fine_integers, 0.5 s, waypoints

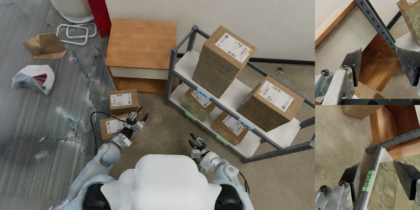R 301 -173 274, 71 50 -50, 62 -9 78, 47. L 412 95 412, 82 -51 -25, -55 -62 -55, 47. Camera 46 26 1519, 34 0 -94, 3 -100 1
30121,-17259,27381,16202,19304,14056,4708,41192,9542,41195,-20496,13517,-19089,4678

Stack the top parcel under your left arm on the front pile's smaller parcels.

31122,1764,29337,11119,21388,17480,4732,30672,25827,38072,-15228,13774,-17859,4626
